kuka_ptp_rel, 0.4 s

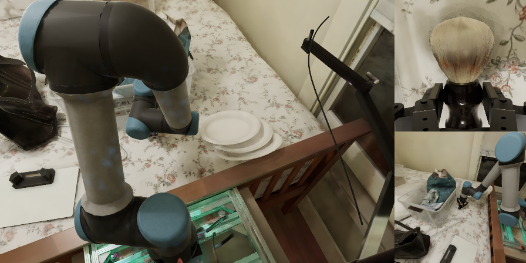R joints -208 -66 137 -167 -87 75, 448 -67 35, 13 0 -99, -97 21 -12, 35. Camera -200 -1 881, 55 -22 -80, -37 -93 0

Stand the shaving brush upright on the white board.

PTP_REL {A1 -0.44, A2 -2.96, A3 0.86, A4 2.12, A5 0.05, A6 -0.44}
GRIP(0.0)
